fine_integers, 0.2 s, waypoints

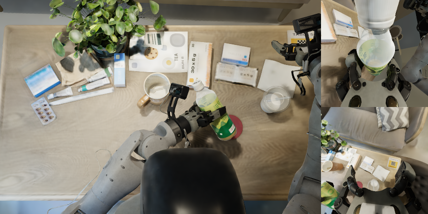R 559 -340 345, 78 25 -58, 29 -96 -2, 121. L 374 -129 226, 50 -82 -28, -33 -49 81, 69. Camera 128 37 1469, 20 0 -98, 0 -100 0
55917,-33957,34452,-26345,-3696,-13606,12060,37386,-12944,22591,19321,-97,7635,6854

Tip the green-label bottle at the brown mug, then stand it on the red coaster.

55917,-33957,34452,-26345,-3696,-13606,12060,36728,-15803,21499,19480,-1531,8761,2784
